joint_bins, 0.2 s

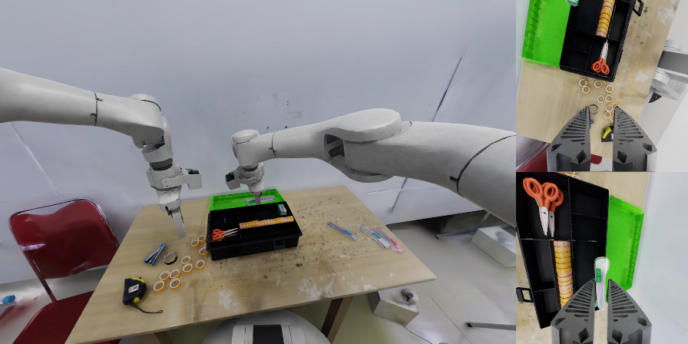R joints 18 3 -108 -59 13 -52 54, 529 28 161, 40 -10 -91, 90 21 38, 27. L joints -47 52 130 -104 -54 60 -44, 348 288 187, 0 0 -100, -91 -41 0, 57. Base. Camera -120 26 672, 87 0 -50, -1 -100 -1

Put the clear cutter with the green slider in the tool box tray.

114 146 131 158 128 126 120 49 128 128 128 128 128 128 128 124 128 128 128
